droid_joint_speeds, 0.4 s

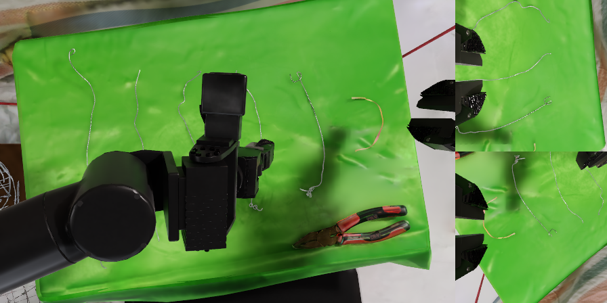R joints -87 -82 102 -117 -53 40 28, 406 -305 143, 23 38 -89, 86 -51 1, 19. L joints -64 29 -87 -104 129 21 66, 398 -42 102, 27 -23 -94, -23 -96 17, 19. Camera 354 -13 773, 6 0 -100, -14 -99 -1

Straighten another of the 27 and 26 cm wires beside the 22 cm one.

[0.00, 0.00, 0.00, 0.00, 0.00, 0.00, 0.00, 0.75, -0.08, 0.55, 0.24, -0.45, 0.27, 0.22, 0.10, 0.76]
